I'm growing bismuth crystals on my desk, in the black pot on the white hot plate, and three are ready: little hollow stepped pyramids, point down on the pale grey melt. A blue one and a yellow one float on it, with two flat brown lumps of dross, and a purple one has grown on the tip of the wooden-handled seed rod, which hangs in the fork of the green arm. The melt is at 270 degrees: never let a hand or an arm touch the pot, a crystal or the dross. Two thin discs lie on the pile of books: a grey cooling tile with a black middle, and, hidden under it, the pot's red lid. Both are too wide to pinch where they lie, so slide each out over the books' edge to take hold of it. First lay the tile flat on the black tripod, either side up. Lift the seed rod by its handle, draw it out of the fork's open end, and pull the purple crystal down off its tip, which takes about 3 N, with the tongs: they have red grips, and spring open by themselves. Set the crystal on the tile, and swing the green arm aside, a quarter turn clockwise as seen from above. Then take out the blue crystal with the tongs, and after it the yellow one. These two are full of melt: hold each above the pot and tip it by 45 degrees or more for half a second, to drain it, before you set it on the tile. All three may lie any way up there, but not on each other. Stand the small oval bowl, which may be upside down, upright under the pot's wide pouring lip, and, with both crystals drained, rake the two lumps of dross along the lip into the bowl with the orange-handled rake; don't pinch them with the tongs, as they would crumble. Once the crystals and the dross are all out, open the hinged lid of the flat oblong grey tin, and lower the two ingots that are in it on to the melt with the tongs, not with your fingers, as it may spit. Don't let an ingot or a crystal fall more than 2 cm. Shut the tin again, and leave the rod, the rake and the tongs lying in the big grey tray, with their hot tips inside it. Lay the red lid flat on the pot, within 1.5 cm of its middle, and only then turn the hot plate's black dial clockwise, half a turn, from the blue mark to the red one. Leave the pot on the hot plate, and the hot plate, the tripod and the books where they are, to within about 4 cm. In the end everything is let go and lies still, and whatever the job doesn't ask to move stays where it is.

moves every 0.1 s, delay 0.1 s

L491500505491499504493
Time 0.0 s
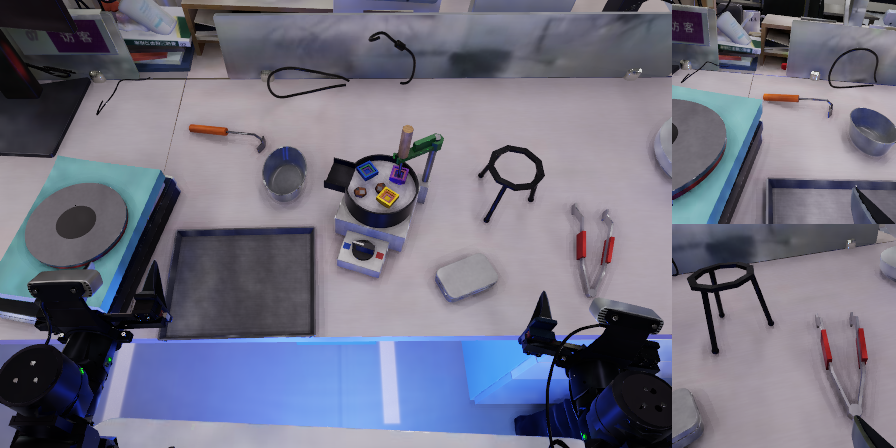C560 R584654309515526595598509482088 L429644318503511599599489498088

L483500511482498508493
L473499517473498513482
L467500520468499516485
L460503521464499518474
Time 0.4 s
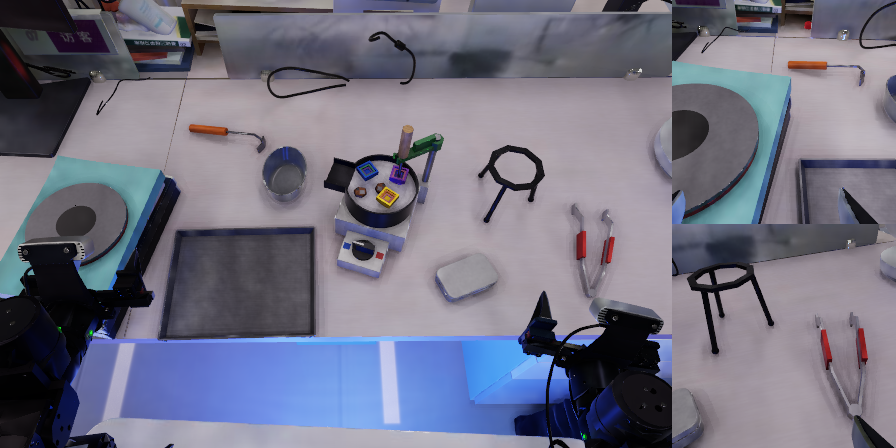C560 R584654309515526595598509482088 L418644324494542591600503505068

L457504521463499518481
L453504520462498518470
L451503519462497518479
L451506517462497518473
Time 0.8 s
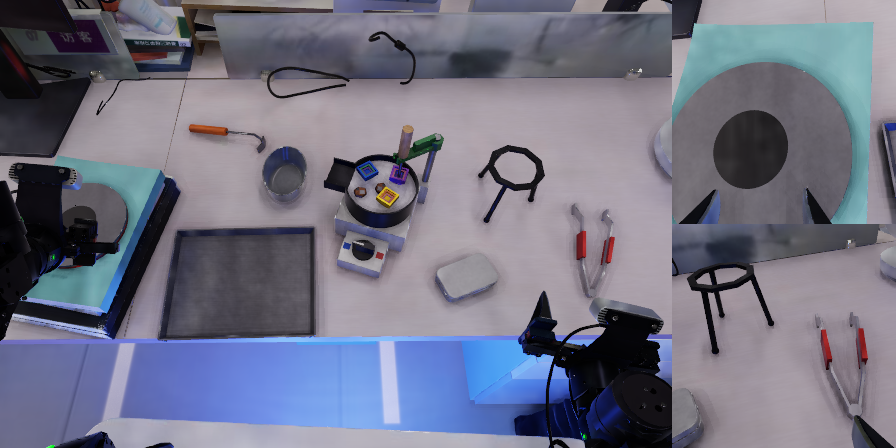C560 R584654309515526595598509482088 L402644335479576562596527500031

L451508515461497518483
L455512512464497516484
L461514508467497515492
L473511503475498511491
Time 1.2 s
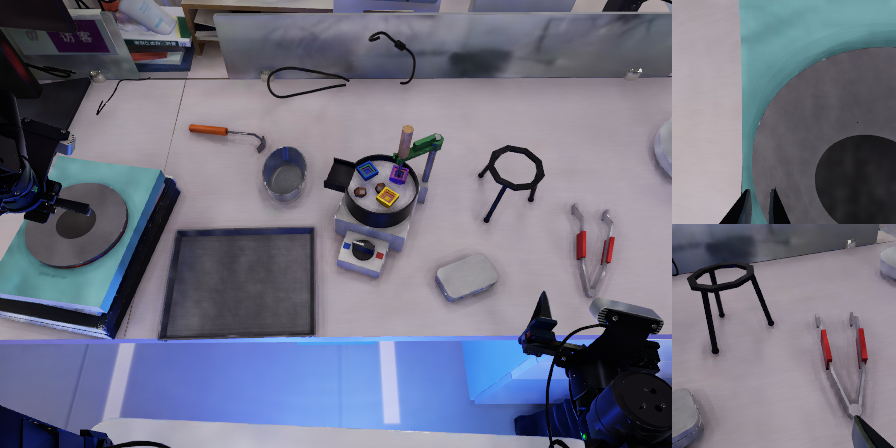C560 R584654309515526595598509482088 L385649343459588524589544488005

L480507501483499508495
L490501498491500504500
L496499497496500502500
L499498497
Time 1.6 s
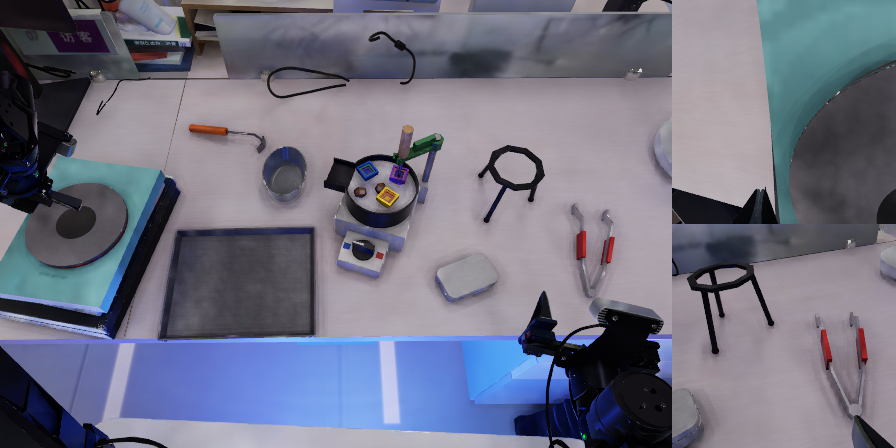C560 R584654309515526595598509482088 L380651343454588511586548482000

L499498498
L499498498
L499498497
L499497497
L500498498
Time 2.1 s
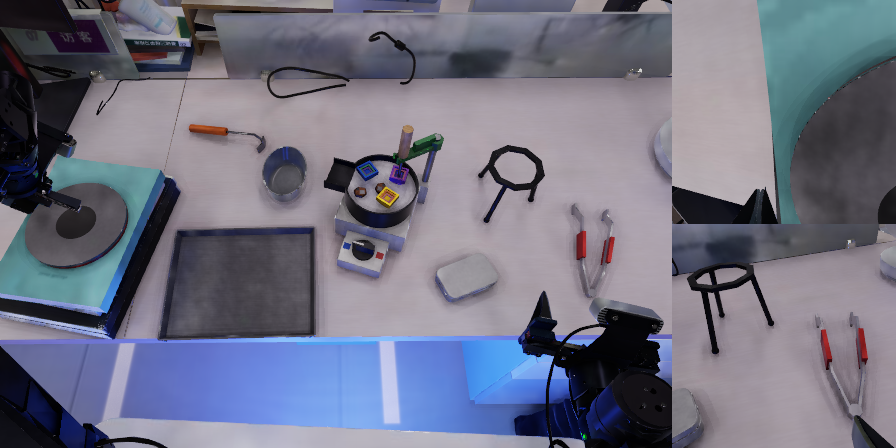C560 R584654309515526595598509482088 L380651343454588511586548482000

L500498498
L499498498
L499498498
L500498499
L500498499
L499498498
L499499498
L500499498
L500499498
L500499498
L500499498
L499498498
L499499498
hold
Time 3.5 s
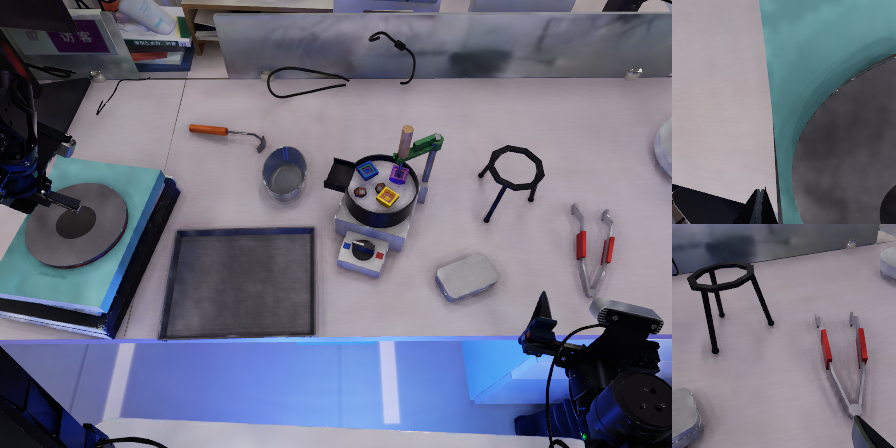C560 R584654309515526595598509482088 L380651343453588511586548481000

hold
R490495503499495497500 L500506500
R481491506499490494500 L500513500
R466478510500483489500 L502515500
R456470514501478485500 L504514501
R446466516501473482500 L511509501
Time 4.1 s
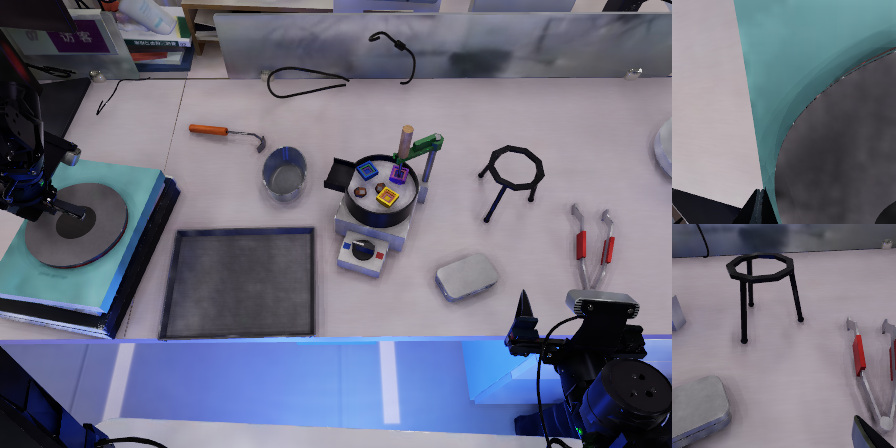C560 R570650313496531595600494506088 L380656342452587510585549481000

R442465517501471481500 L516505501
R437469517504471481500 L523505499
R435475516506472482500 L525507498501500497500
R433482514510473483500 L526507498500500496500
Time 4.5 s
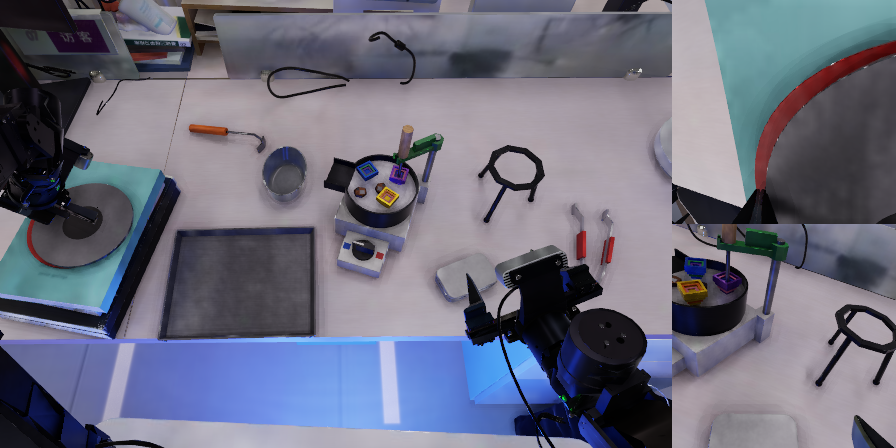C560 R546642320469536588586471542088 L385656342448585511583553482000

R432485513513474485500 L527506497500500495500
R431489512517475487487 L522496497499500494500
R431491511519476489487 L515485496499501494500
R431494510522478490485 L512475496507503489514
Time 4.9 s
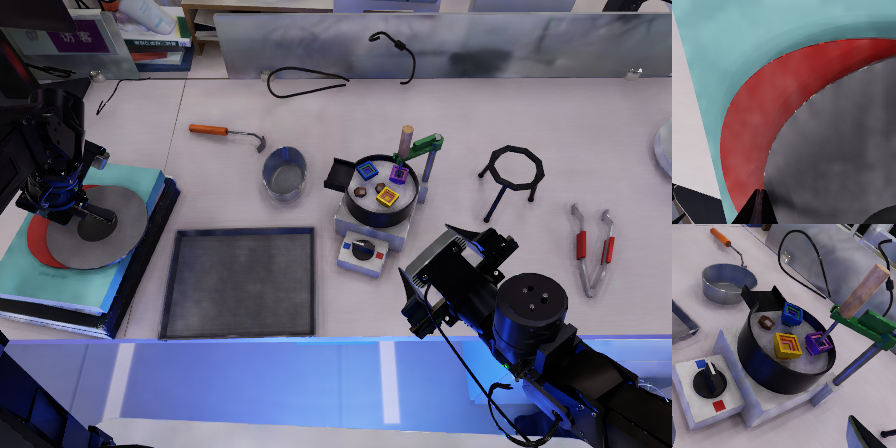C560 R524642324451532581564451559076 L391654341452587511585549481000

R430495509523478492491 L511469496516505485508
R431497508524478493488 L513467496523508480509
R431497507525478494492 L516470498526511478500
R431499506525479494488 L518470499528512476511
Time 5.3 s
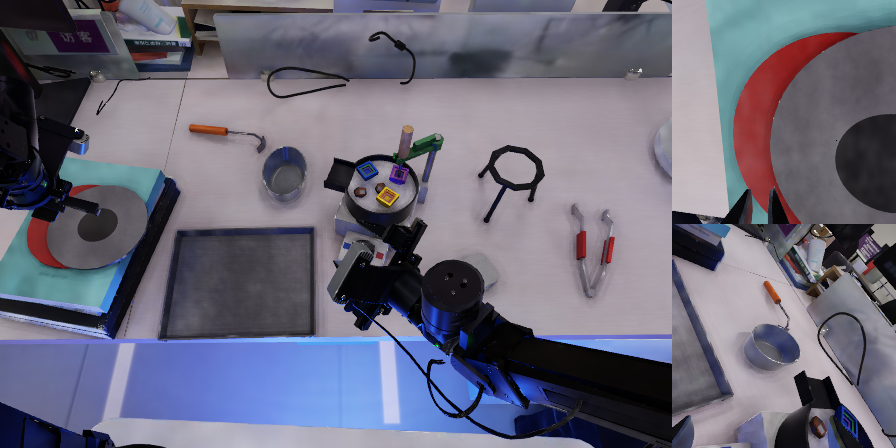C560 R494646329430519569536427558059 L396641338477589539594530485013

R432500506525479495491 L519468501529513476508
R432502505524479494488 L519467501529512476511
R433503504524478493492 L519467501529513477508
R433504503523478493488 L516473502523511482508
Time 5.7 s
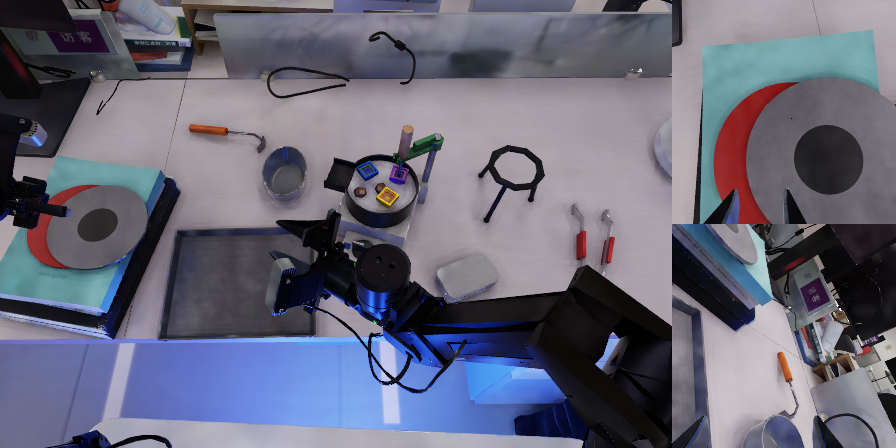C560 R468650333415510551514410542044 L400630336508574567598507481027

R434507504523479493491 L514478502518509487500
R434510503522479492488 L509487503510506492500
R434512502522479491492 L505492503506504496500
R443510502519481492495 L503495503503502499500
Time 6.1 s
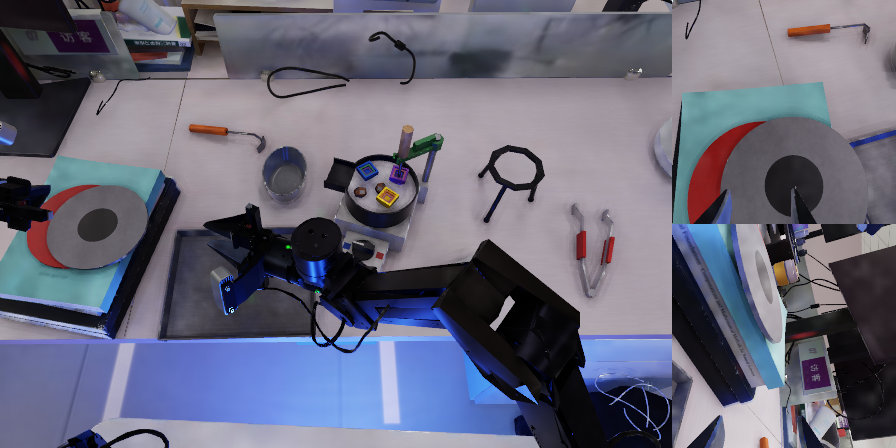C560 R443654336405509529497402518031 L403626336517565574597501477029

R453510501516484493500 L502496503502502499500
R468507500512489495500 L502497502
R478505499508492496500 L503497502
R489500499504495498500 L503497502
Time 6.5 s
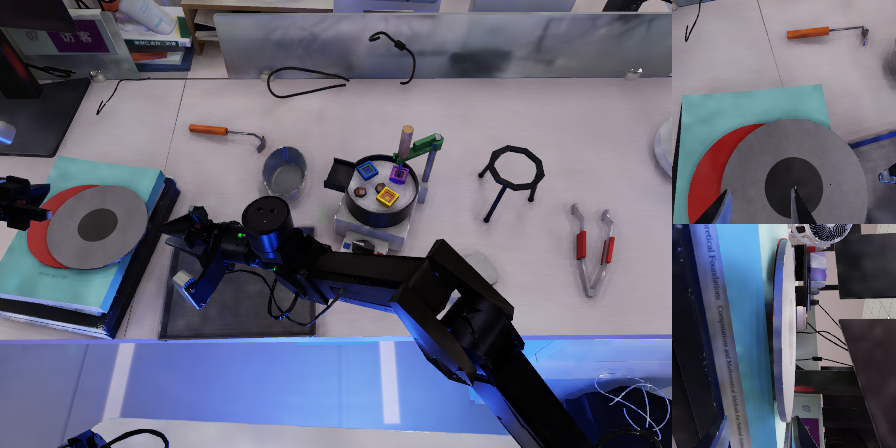C560 R431658336402512518489401505030 L403626336517565574597501477030

R496498499502498499500 L503497502
R499497500 L503497502
R500496500 L503497502
R500496500 L503497502
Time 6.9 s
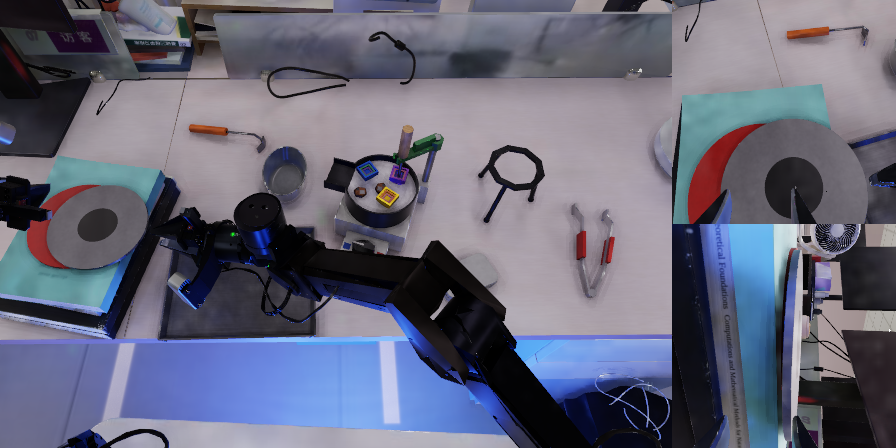C560 R431658336402513517488401503030 L403626337518565574597501476030

R500496500 L502497502
R500496500 L501498502
R500496500
R500496500
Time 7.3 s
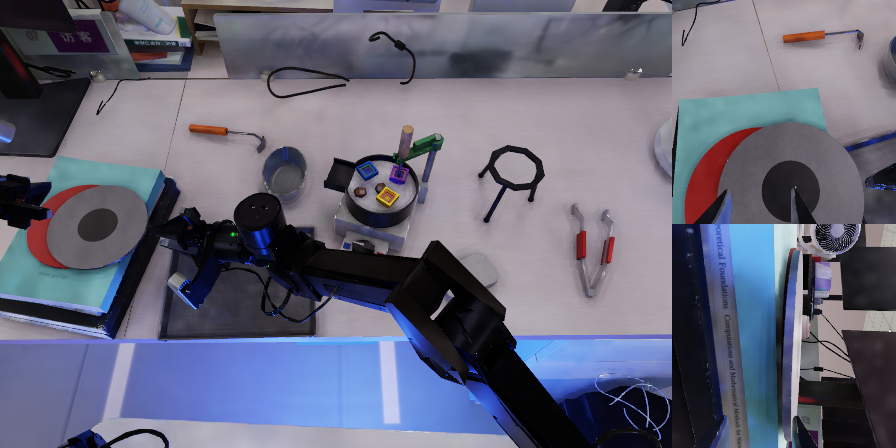C560 R431658336402513517488401503030 L403625337519564575597500475030

R500496500
R500496500
R500497500
R500497500
R500497500
R500497500
R500498500
hold
hold
R500498500
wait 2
R494497501
R488496501
R484498501
R484506500499500499500
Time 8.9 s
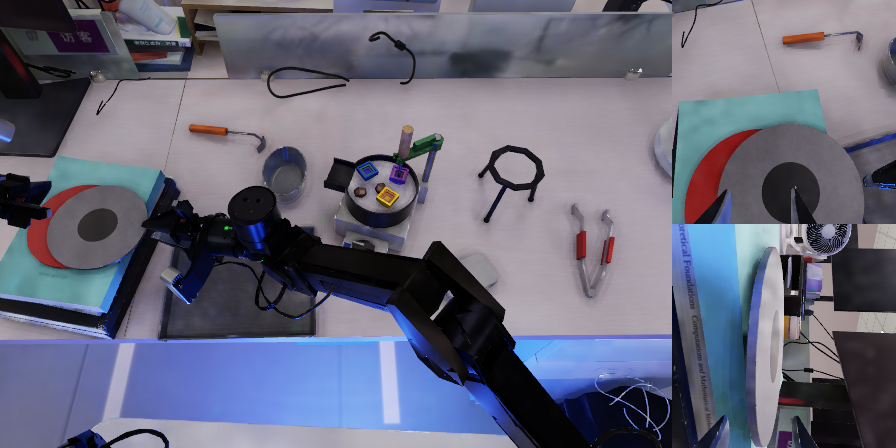C560 R426653337402510516490401501030 L403625337519564575597500475030

R486508501
R488506502
R493503502499501499490
R497501500499501499490
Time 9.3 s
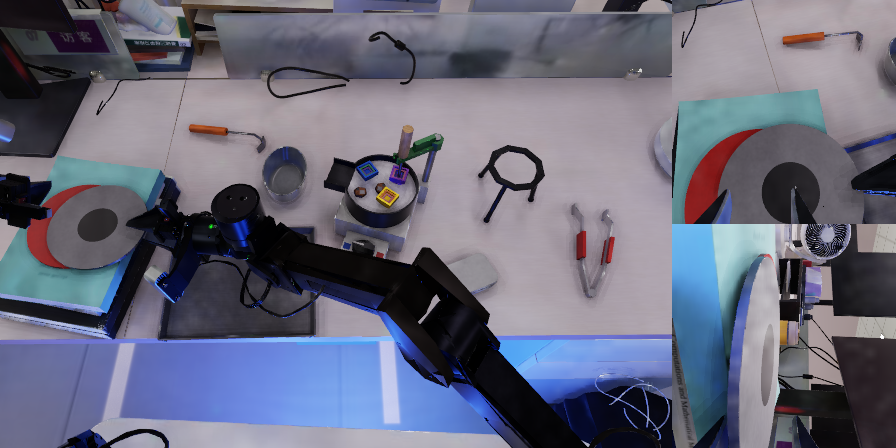C560 R423653337402511515490401501026 L403625337519564575597500475030

R499500501499501499486
R499496501499501500491
R499495500500501501483
R499494500500500501487
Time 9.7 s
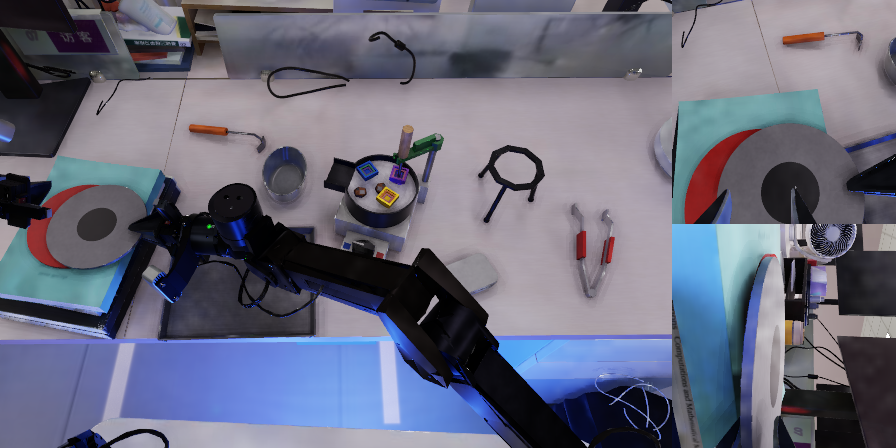C560 R423653337402512516489401502005 L403625337519564575597500475030

R499495500500500501495
hold
hold
R500494500
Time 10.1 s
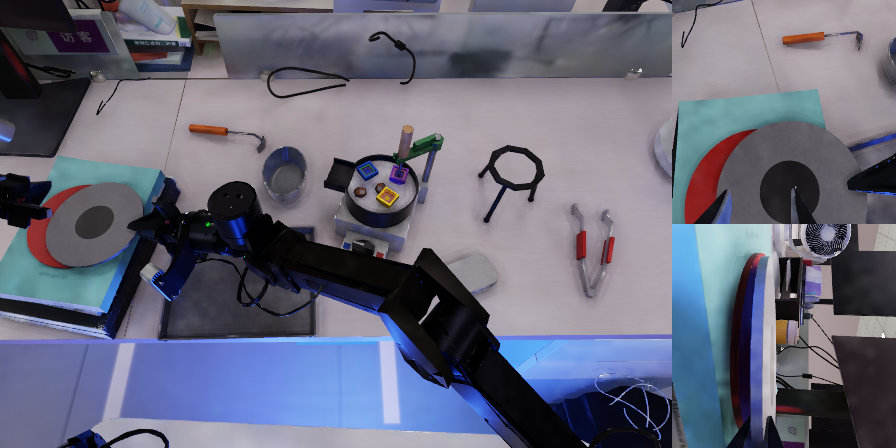C560 R423652337402511516489401502005 L403625337519564575597500475030

R500487501
R500478501
R500471500
R500470500
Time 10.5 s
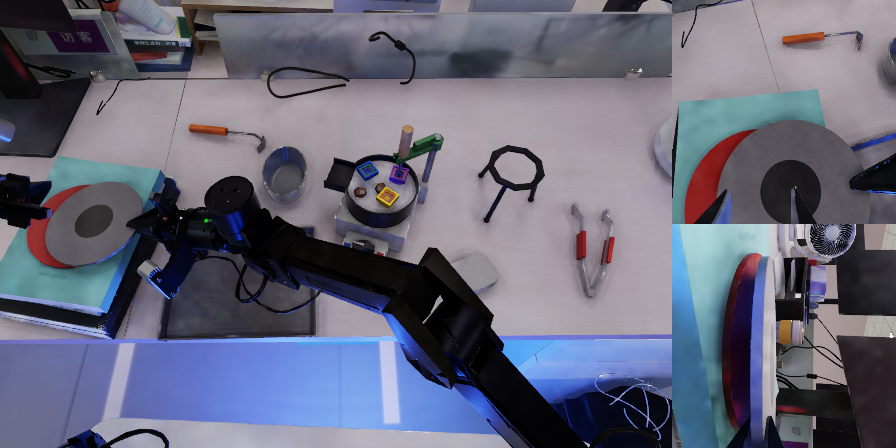C560 R423648337402514516487401504005 L403625337519564575597500475030

R499475500
R499486500
R499492500
R499493500
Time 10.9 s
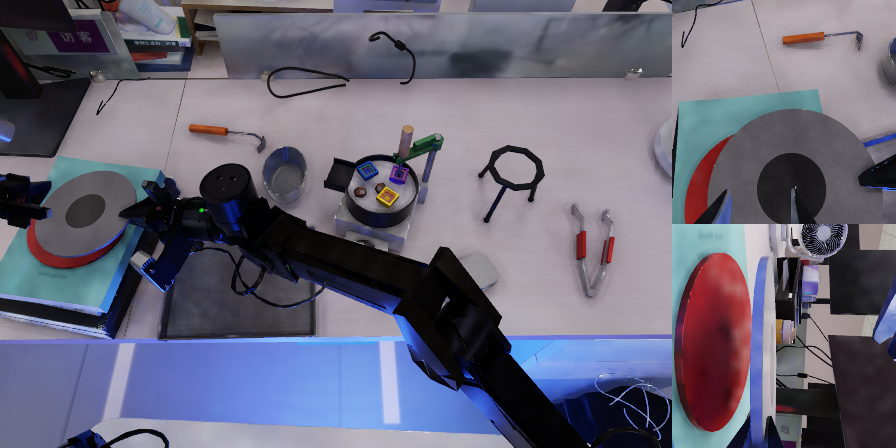C560 R423644337402513516487401503005 L403625337519564575597500475030

R499492500
R499492500
R499491501
R499491501
R499493500
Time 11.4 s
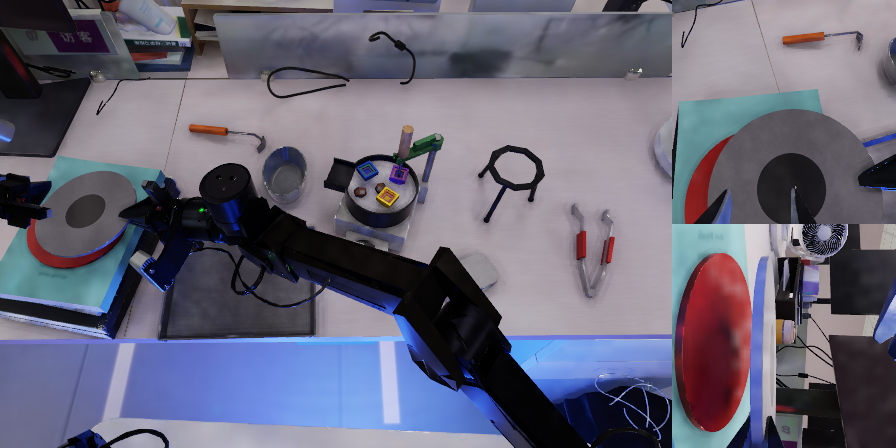C560 R423643337402513516487401503005 L403625337519564575597500475030

R500494500
R500495500
R500495500
R500495500
R500494500
R500495500
R500495500
R500496500
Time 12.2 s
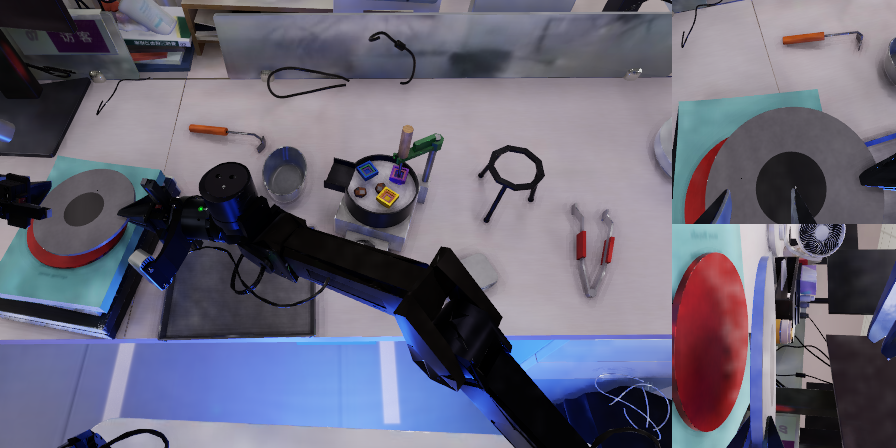C560 R423643337402513516488401503005 L403625337519564575597500475030

R500497500
R500497500
R500497500
R499497500
R500496500
R500496500
R500496500
R500497500
R500496500
R500497500
R499498500
R499498500
R500498500
R511498499500502500496
R521498498500504500496
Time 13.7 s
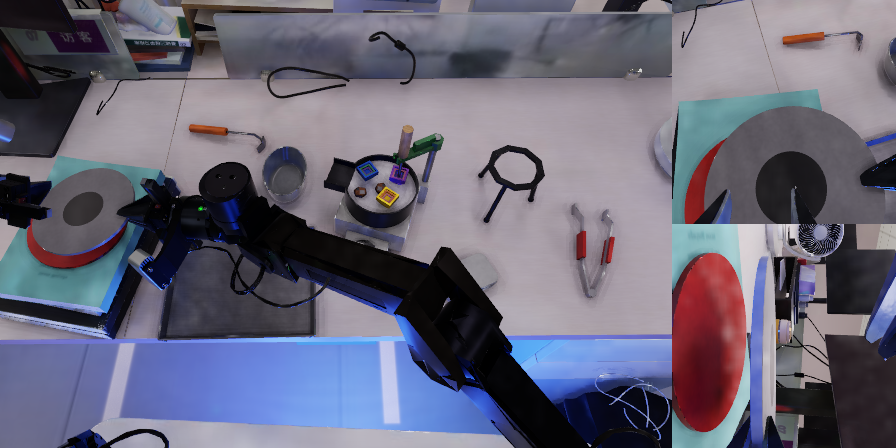C560 R424643336402513516487401504005 L403625337519564575597500475030

R538494498500507500496
R550492498501509501496
R559491500501511501496
R561492499501512501496
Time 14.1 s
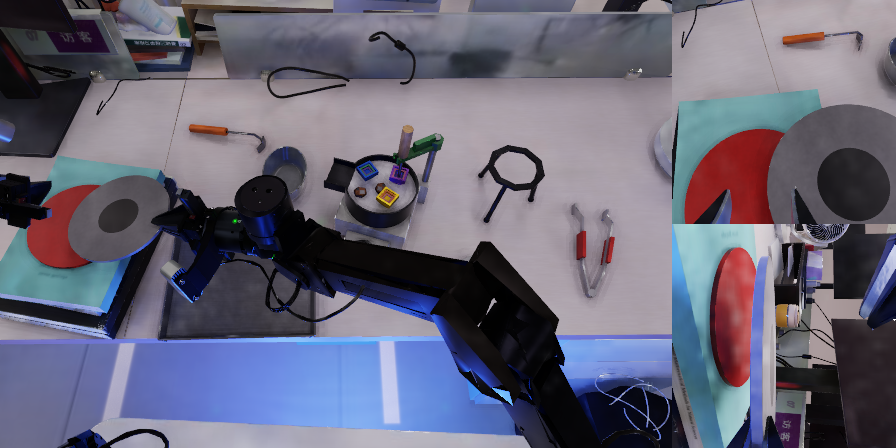C560 R441642333404515525486401506005 L403625337519564575597500475030

R562494497500511500496
R562495496500511500496
R561495496500511500496
R562496497500511500496
